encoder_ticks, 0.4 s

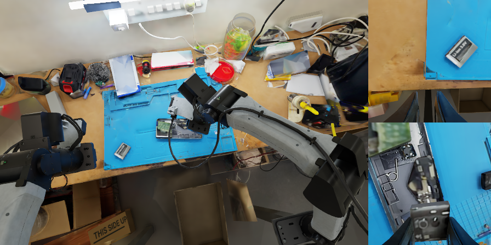R joints 34 125 102 -52 -2 -29, 398 -30 67, 21 19 -96, 88 -46 10, 33. L joints -2 90 74 -60 0 0, 333 297 138, 24 -1 -97, -4 -100 0, 17. Camera 185 49 712, 31 -7 -95, -21 -98 0
2438,3466,3214,1461,2025,1721,33,2021,3076,2893,1369,2051,2047,17

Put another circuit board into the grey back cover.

2506,3568,3341,1414,2007,1625,26,2021,3076,2893,1369,2051,2047,16
